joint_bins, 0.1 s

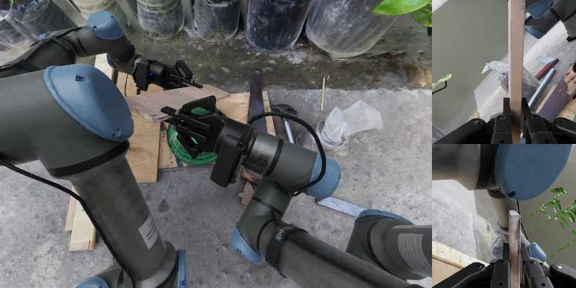R joints -32 -101 -135 54 98 -46, 382 129 368, 40 91 -1, 65 -28 71, 11. L joints -75 -138 -69 -155 39 226, 566 94 187, -41 -91 2, -65 28 -71, 11. Camera 211 31 704, 31 1 -95, 0 -100 -1

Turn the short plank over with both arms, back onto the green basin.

130 117 124 143 128 110 0 127 126 132 127 126 145 1
